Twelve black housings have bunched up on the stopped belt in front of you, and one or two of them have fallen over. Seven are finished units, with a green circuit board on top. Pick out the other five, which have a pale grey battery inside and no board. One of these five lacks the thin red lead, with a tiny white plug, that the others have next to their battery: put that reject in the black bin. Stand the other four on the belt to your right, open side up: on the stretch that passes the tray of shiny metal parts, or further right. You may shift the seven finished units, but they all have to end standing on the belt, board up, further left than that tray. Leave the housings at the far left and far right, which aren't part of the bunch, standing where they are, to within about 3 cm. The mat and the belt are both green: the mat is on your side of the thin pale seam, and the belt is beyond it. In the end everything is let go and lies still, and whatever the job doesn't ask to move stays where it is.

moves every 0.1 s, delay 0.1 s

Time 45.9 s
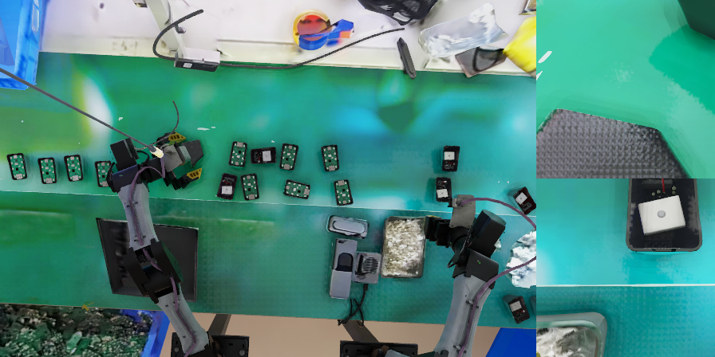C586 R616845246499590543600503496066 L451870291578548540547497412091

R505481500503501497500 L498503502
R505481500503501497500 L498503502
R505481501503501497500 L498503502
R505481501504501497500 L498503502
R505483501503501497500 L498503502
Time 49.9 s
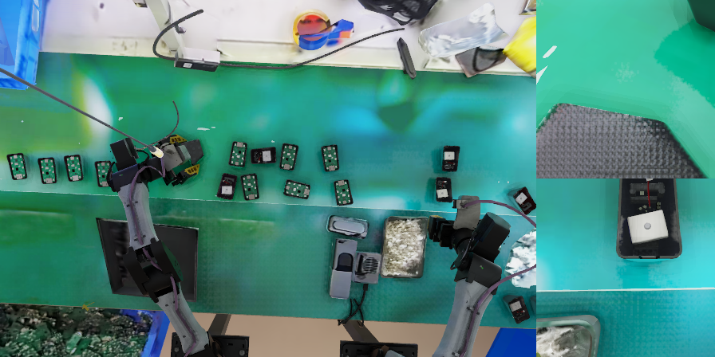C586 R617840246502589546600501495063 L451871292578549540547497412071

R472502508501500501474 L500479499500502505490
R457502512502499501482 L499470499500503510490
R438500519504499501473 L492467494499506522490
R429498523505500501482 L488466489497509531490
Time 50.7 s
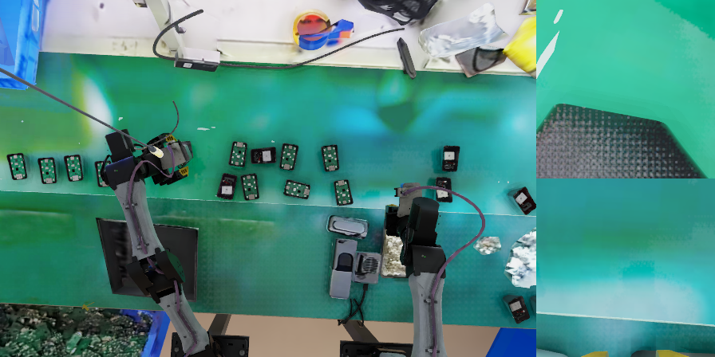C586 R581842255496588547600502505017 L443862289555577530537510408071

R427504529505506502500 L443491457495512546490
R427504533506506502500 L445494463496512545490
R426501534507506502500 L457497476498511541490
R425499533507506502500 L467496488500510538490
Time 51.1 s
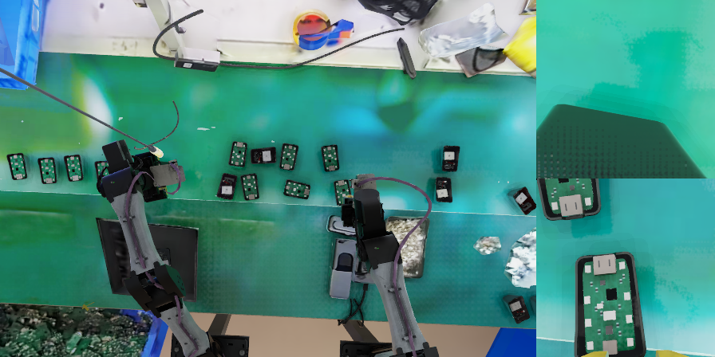C586 R555844261495587549600503506017 L429863276523596518520513403071

R424498533507506502500 L476496497502509532490
R424500532506506502500 L485495503503508528490
R429504528505505501500 L489498506504505520490
R434507525503505501500 L490503506505503513490
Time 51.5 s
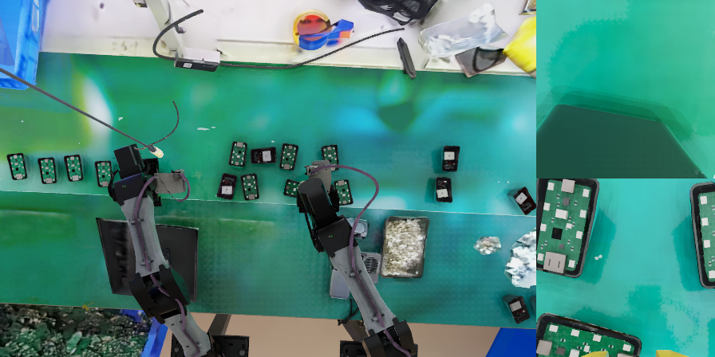C586 R528843271492583555600505507017 L424867272498599513508513401071

R447512523502505500500 L491506504504501508490
R458514522502504500500 L493509502503501506490
R480521521501504499500 L495508501502500504490
R497525521501504498500 L495508499501500504490
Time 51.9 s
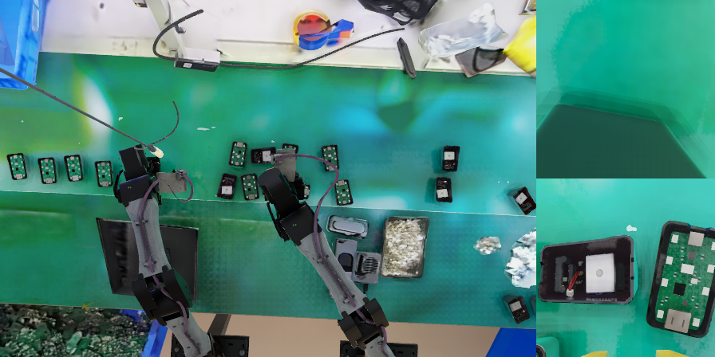C586 R509845279490581558600506507017 L423867274492598517505517402071

R504523517500503498500 L496508498500500503490
R503517516501503499500 L496508498500500503490
R502509515503502500500 L496508498
R499504511503502500500 L496508498
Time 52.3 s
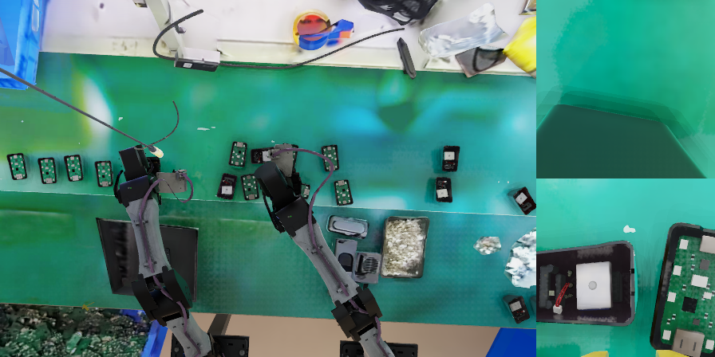C586 R510852282493583556600505506017 L423867274492598517505517402071

R497502508503501500500 L496508498
R497503507 L496508498
R497503507 L496508498
R497503507 L496508498
R497503507 L497508498
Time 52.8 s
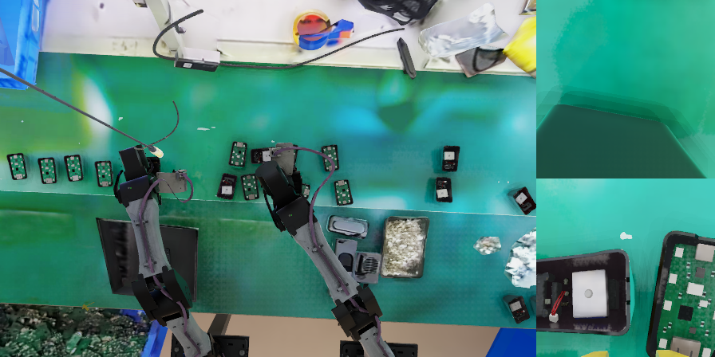C586 R510852282493582556600505505017 L423867274491598517505517402071

R497503507 L497508498
R498503505 L496508498
R499502502 L496508498
L496508498
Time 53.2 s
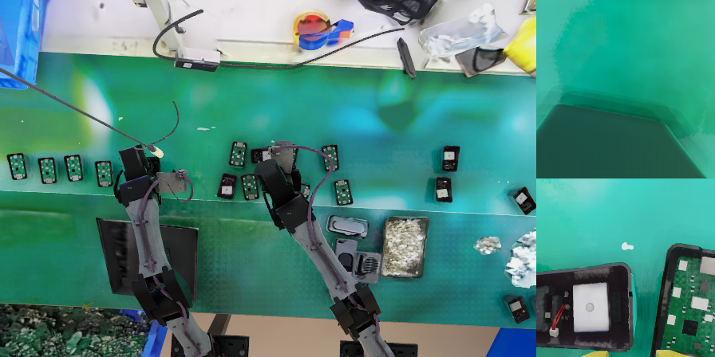C586 R509852284493581558600505505017 L423867274491598517505517402071

L497508498
L496508498
L496508498
R500504503 L496508498500500503523
R500507505 L497508498500500503523
R498512508 L497507498500500503518
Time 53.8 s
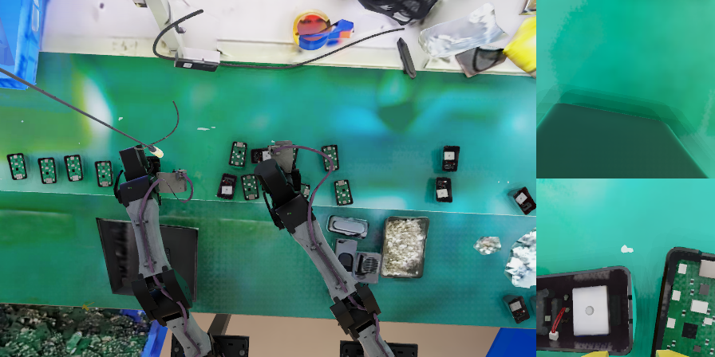C586 R509852285493581558600505504017 L423868274491598517505518402083

R497515510 L497505498
R498516511 L498499497
R499515511 L499495495
R500513512 L501481492
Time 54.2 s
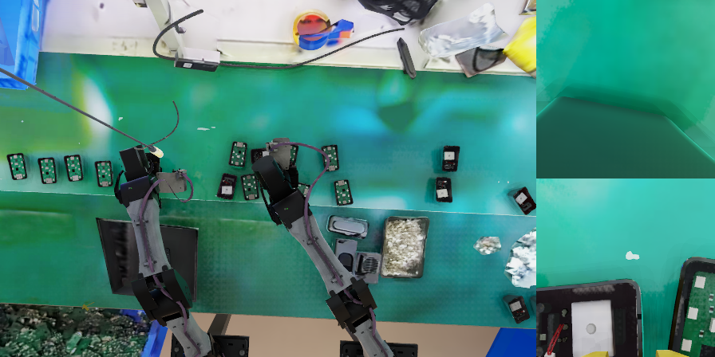C586 R508857287494581558600505504017 L422868274490598518505518402093

R500512512 L503467491
R499510509 L503452480
R499508506 L503438473502500502500
R499503503 L502436466503500503500
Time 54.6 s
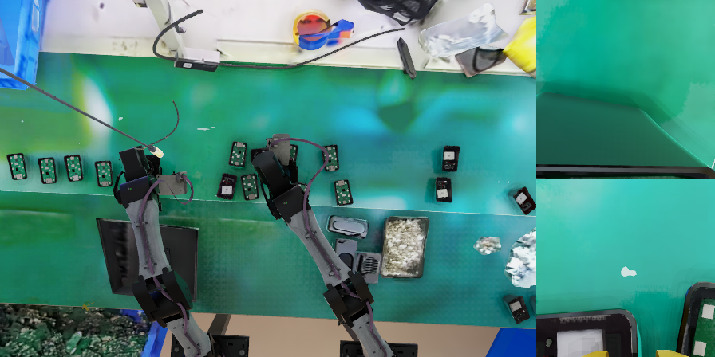C586 R508861290494581558600505503017 L423864271491598515505515401093

R499499502 L501446460502500502500
L500465460
L498478464
L498485473
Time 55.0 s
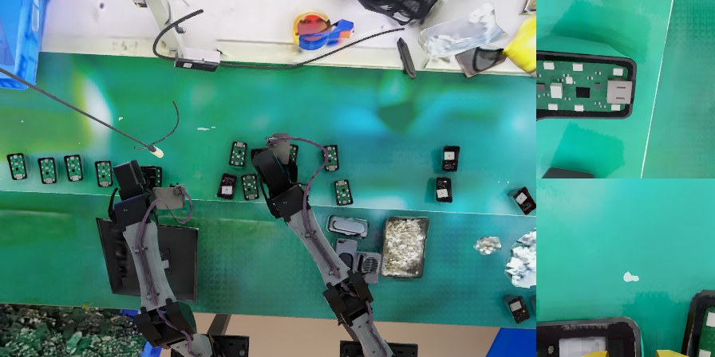C586 R508861291494581559600505504017 L424848263489598518505519402093

L500486480
L500487486
R500502499 L500489489
R500503499 L500490491
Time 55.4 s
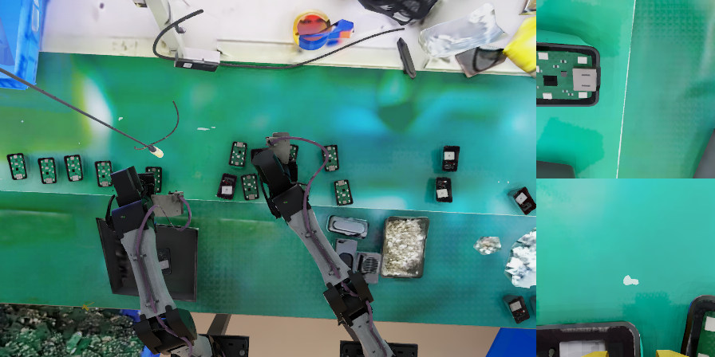C586 R508861291494581559600505504017 L423847259490598516505517402093

R499502498 L500491492
R499502498 L500490492
R499501498 L500491492
L500491492
L500490493
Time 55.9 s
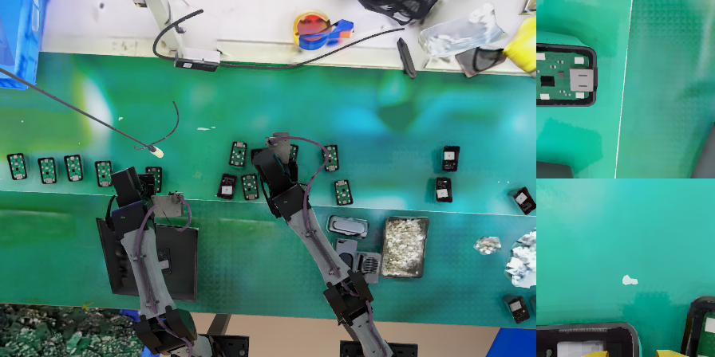C586 R508861291494581559600505504017 L424847258490598516505516401093

L499490493
L499489493
L499489493
L499489493
L499490493
L499490493
L499490494
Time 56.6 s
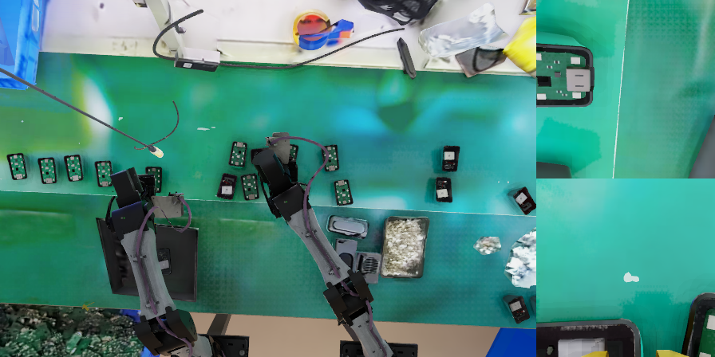C586 R508861291493581558600505505017 L423846258490598516505517401093

L500493495
L500495496
L500495496
L500495496
L500495496
L500495496
L500495496
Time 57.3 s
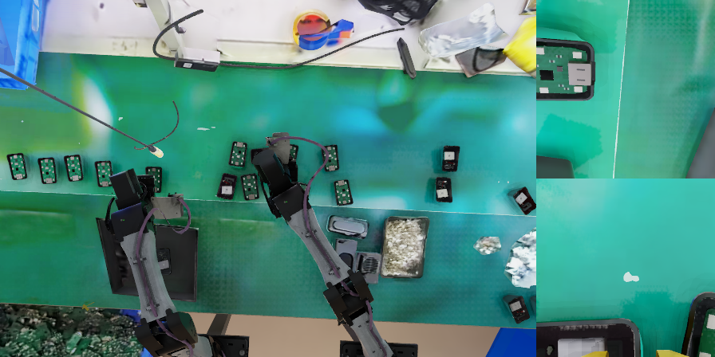C586 R508862291493581558600505505017 L423845257489598517505517402093

L500497497
L499499498
hold
hold
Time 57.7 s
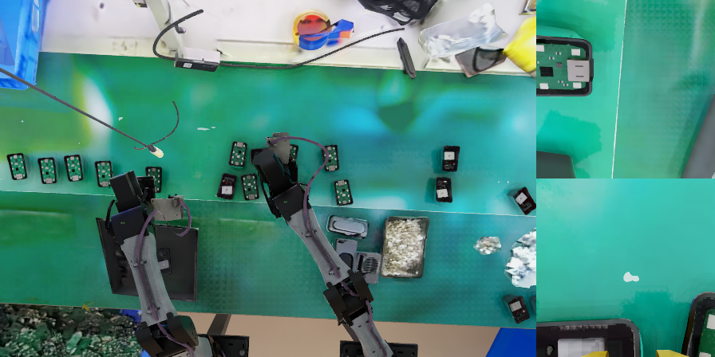C586 R508862291493581558600505505017 L424844257489598517504518402093

hold
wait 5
R501500500500500500484
R500500500500500500484
hold
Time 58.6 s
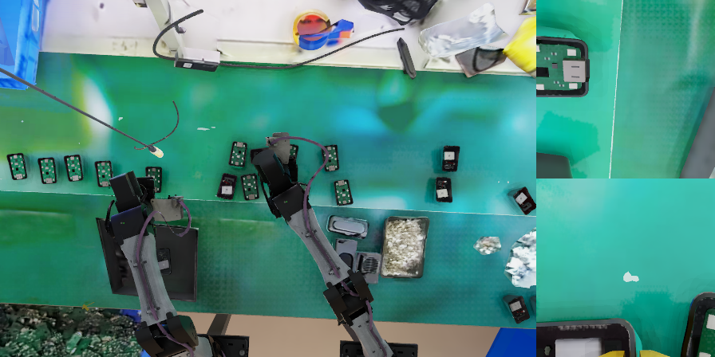C586 R508862291494581558600505505004 L424844256489598517504517402093

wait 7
R500493501
R500487501
R500473501
R499460502
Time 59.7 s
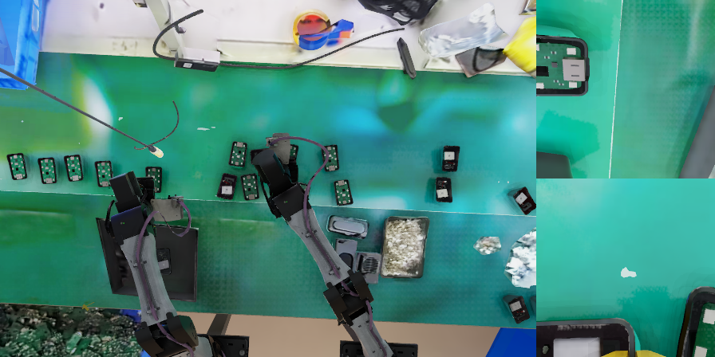C586 R508861290494582557600504505003 L423844256489598517504517402093

R499459502
R500468499
R502486496
R503499495496500498498
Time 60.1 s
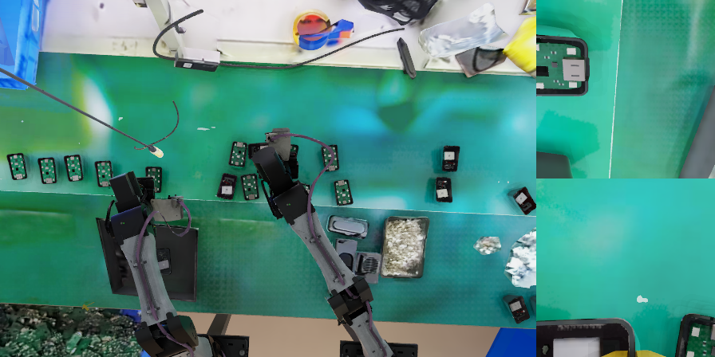C586 R507846292492579561600507505003 L423844256489598517504517402093

R503505496496500498498
R501504497
hold
R499497501
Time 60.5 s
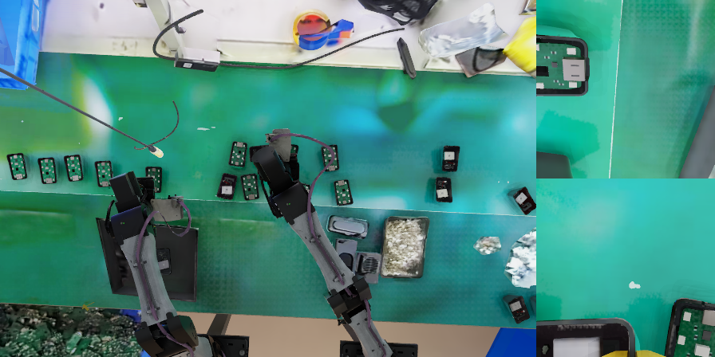C586 R508847291494582558600504505003 L423844256489598517504517402093

R499497502
R499497502
R499497502
R498497502
R498496502
R499497502
R499496502
R498497502
R499497502
R499497502
R499496503
R498497502
R498496502
R498497502
R499497503
R499497503
R499497503
R498497502
R498497502
R499497503
R499497503
R498492499
R498487495
R505477488
R514466482501502501499
R536459484503502502499
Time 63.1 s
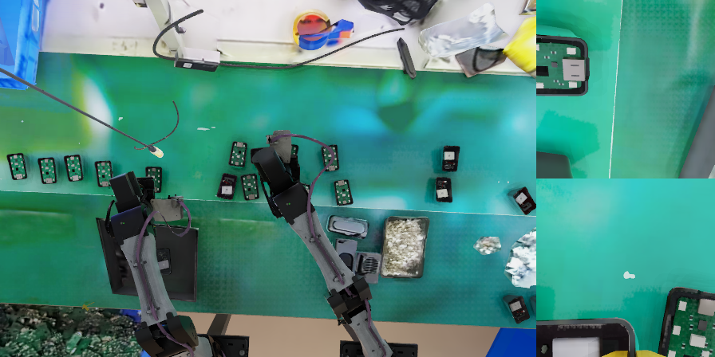C586 R509849288495584555600503504003 L423844256489598517504517402093

R554449491506503504499
R572453502508503504499 L504500500501498499490
R581460514510503504499 L508500499502496497490
R581472516509501503499 L518501498505490492484
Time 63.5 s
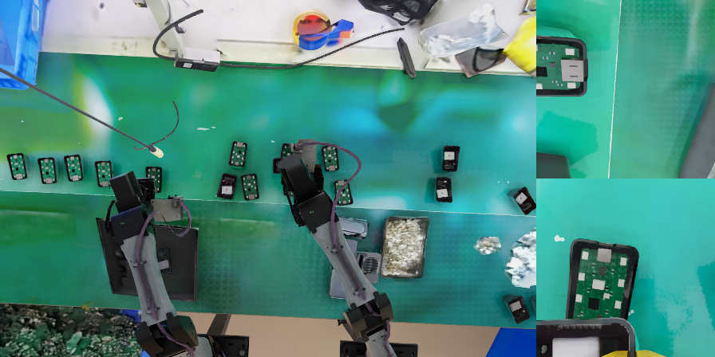C586 R527843283498585553600503500003 L424845256489598516505517402086

R576480513507499502499 L528500499509484487489
R572480511507497502499 L541500500513476480484
R571477511508496502499 L552500503516471475489
R570474510508495502499 L561500506518467471494
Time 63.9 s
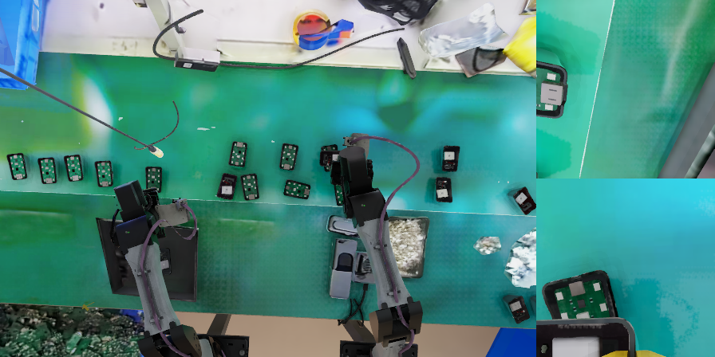C586 R557843286500585552600504494003 L430846252496598521522521405066

R573473511508496501499 L564500507519464469500
R573477511508496501499 L567500510520463469500
R571480511507496501499 L568499513521462469500
R563492517507495500499 L562499518521462468500
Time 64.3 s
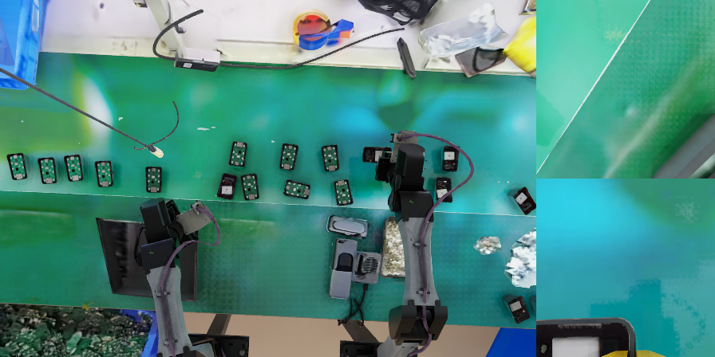C586 R584842287501585553599505490003 L449849247510593535556524421063

R556506523507495500499 L554499522522461467500
R537529525504494500499 L539498527522461468500
R521542526502494500499 L530497530522463469500
R505536525503494500499 L520494533520467473500
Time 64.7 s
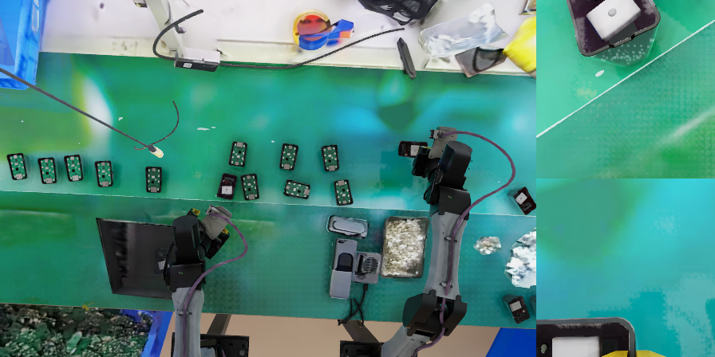C586 R606848291502583555599505489003 L466854247518583553585515449063

R499523526506494500499 L513493534519472477500
R500510526508496499499 L509494535516480484500
R500507525508497499499 L508500534513487489500
R500504522507497499499 L508503530509492494500
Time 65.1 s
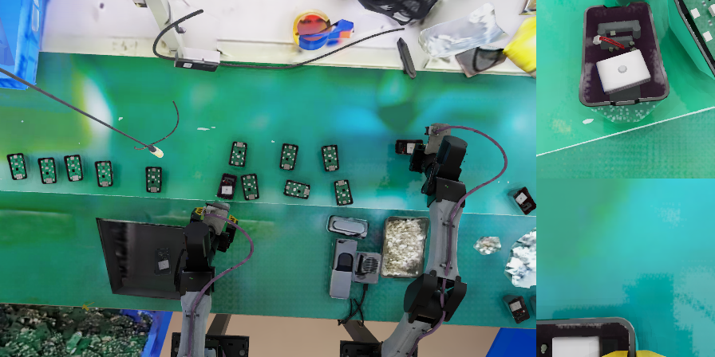C586 R607861295500584554599506492003 L470855252517572567596502473063

R499503518506497500499 L507505523506495496500
R498501514505497500499 L505502516505497498500
R498500510504498500499 L503499513505498498500
R498500510504498500499 L503499511504499499500
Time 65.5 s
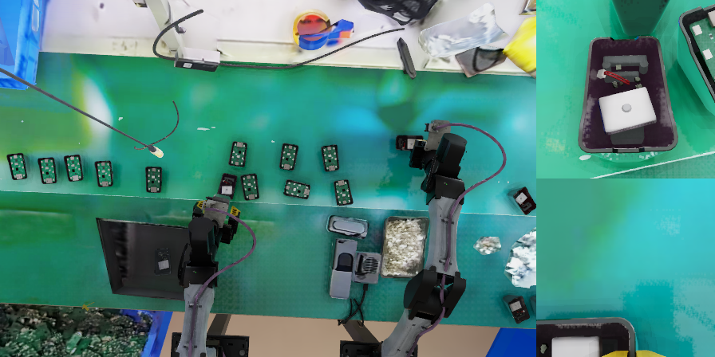C586 R607862298500583556600505492003 L471857256517569571597500477063

R498501509503498500499 L503501509
R497501508503498500499 L503502508
R497501508503498501499 L503503507
R497501508503498500499 L503503507
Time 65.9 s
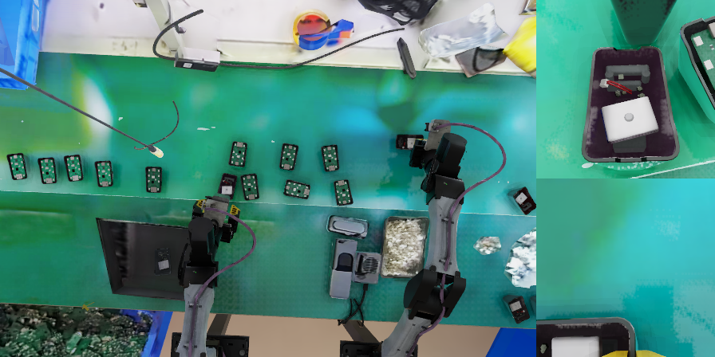C586 R607862298500582557600505492003 L471856257517568572597500477063

R497500507502498501499 L503503507
R497501507502498501499 L503503507
R497501507502498501499 L503503507
R497500507502498501499 L503502506
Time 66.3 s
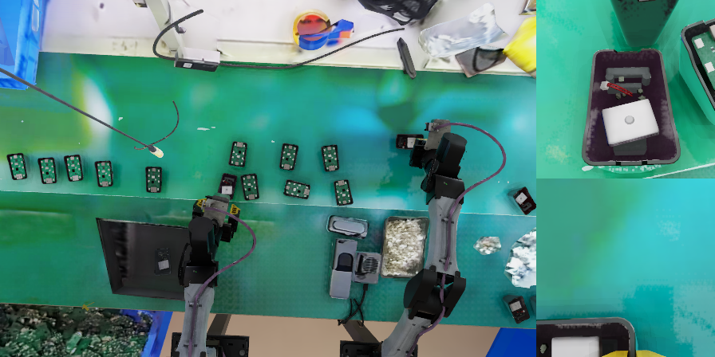C586 R607862298500582557600505492003 L471857258517567572597500478063

R497501507502498501499 L502500504
R497500507502498501499 L501498503
R497501507502498501499 L500499502
R497501507502498501499
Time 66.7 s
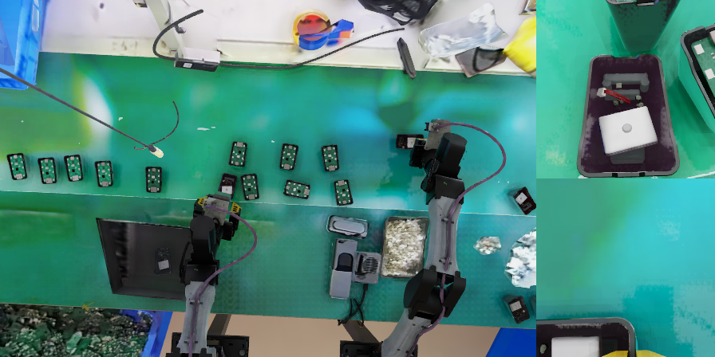C586 R607862298500582557600505492002 L472857259517567573597500478063

R497500507502498501499
R497500507502498501499
R497500507502498501499
R497501507502498501499
R497501507502498501499
R497501506
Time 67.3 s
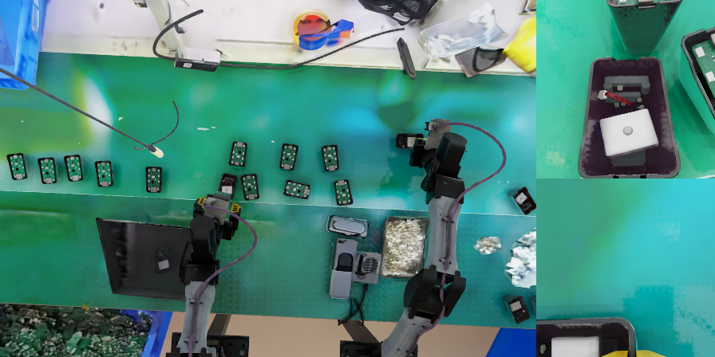C586 R607862299500582557600506492002 L472857259517566573598500478063

R497500505
R497500505
R497500504
R498500504
R498501504
R498500504502498500525 L502502503
R498500504502498500525 L503506506
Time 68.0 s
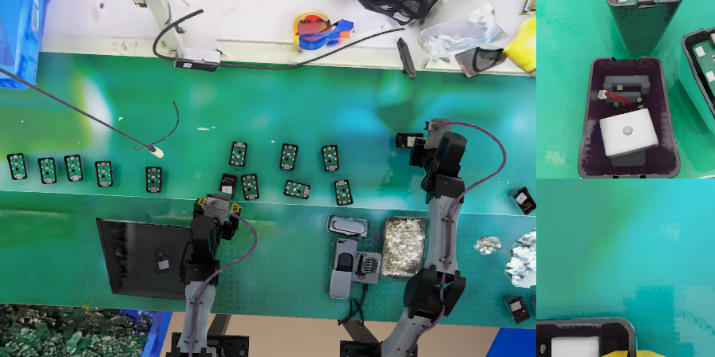C586 R607862299499582558600506493006 L472857259517567573598500478063

R498500503501499500517 L504509510
R498499502 L503509513
R499492501 L503507515
R499486499 L502503518503500500500
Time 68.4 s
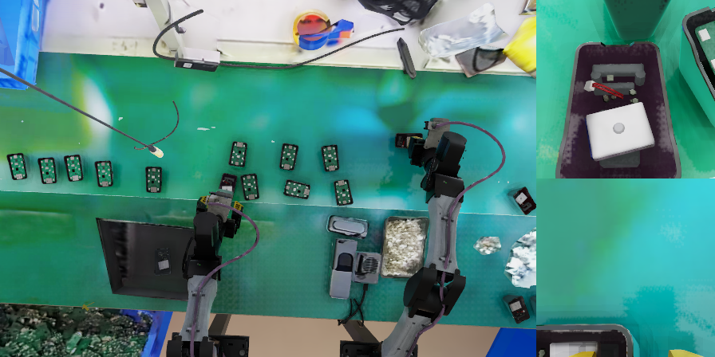C586 R607863300499582558600506493026 L473863260517569570597499478063

R500470494500501500500 L502501520504500500500
R500456489499503500500 L502499521505500500500
R509445469498508500500 L502498518505500500500
R518436451497513499500 L502498515504500500500
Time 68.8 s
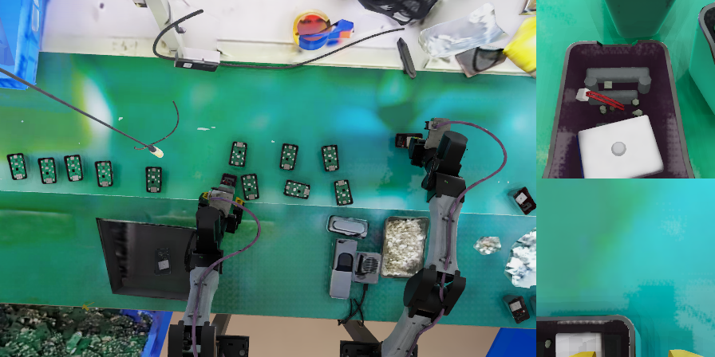C586 R607861298498583556600507493026 L474867263517569570597499477063

R528439431497516499500 L501493513504500500500
R537448422496517498500 L500488511504500499500
R542464416495518499500 L500487510504500499500
R541475416493518499500 L500488509503500499500
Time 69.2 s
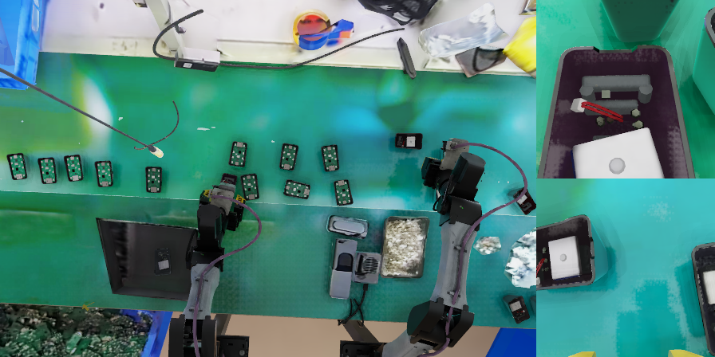C586 R613845280504585553598507481026 L474869264517569571597499477063

R536479416492517499500 L500489509503500500500
R533478417493517499500 L500489508503500500500
R531476420494516499500 L500490507
R529477422494515499500 L500490507
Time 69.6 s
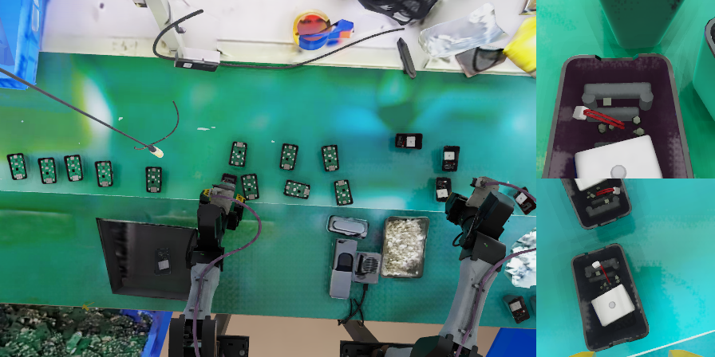C586 R626840256512588546593506464026 L474868264517568571597499477063

R524480431494512498500 L500490507
R519485437493510499500 L500490507
R512489447493507499500 L500490507
R509491454494506499500 L500490507
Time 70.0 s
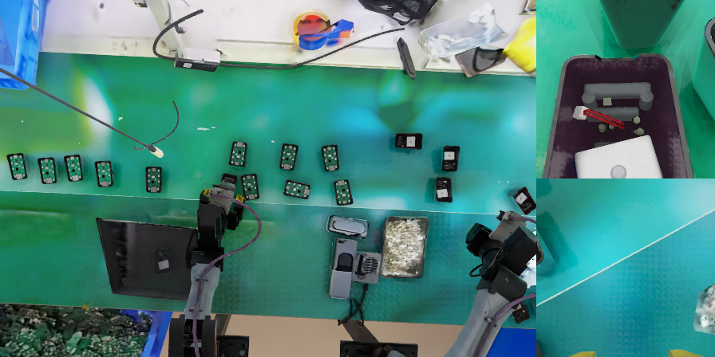C586 R637834237519590540586504450026 L474868265517568571597499477063

R503492465495503499500 L500492506
R501492472496502499500 L500495502
R498493480497501499500
R496493485
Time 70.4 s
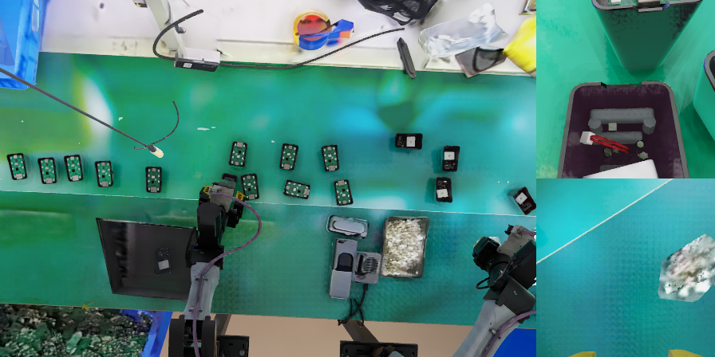C586 R639834229520591536584503446026 L474866266517567573597500478063

R496493488
R496492489
R496492489
R496492489
R497492489
R497492489
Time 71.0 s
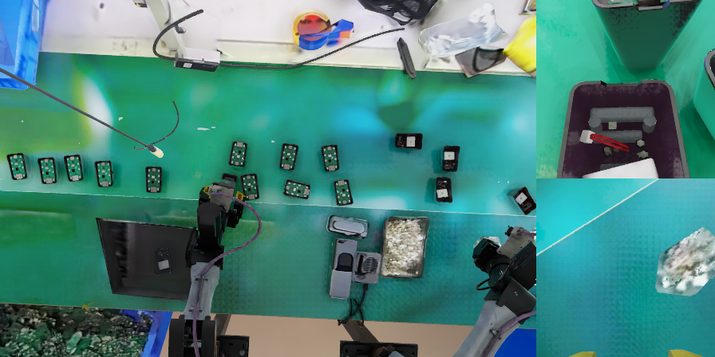C586 R639834228519592535584503446026 L474866266517567572597500478063

R497492489
R497492489
R497492489
R497493491
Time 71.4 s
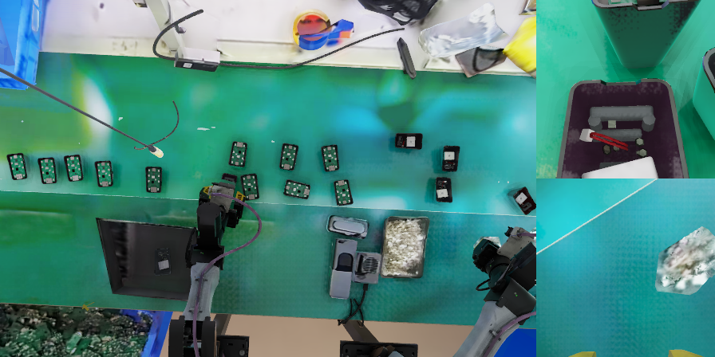C586 R639833228520592535584502446026 L474866266517567572597500478063

R498496494
R499501496
R499503498
R499503498
